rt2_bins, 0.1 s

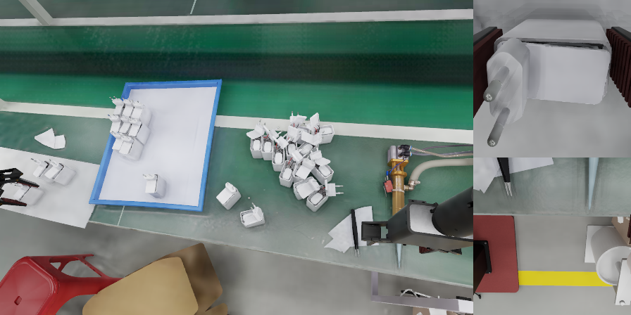R 446 -430 117, 0 3 -100, 0 -100 -3, 86. L 455 573 28, 12 -4 -99, -93 35 -12, 57. Camera 330 -252 765, 37 24 -90, 17 -97 -18

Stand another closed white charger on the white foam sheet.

0 128 128 128 128 128 128 0 128 128 128 128 128 128 46
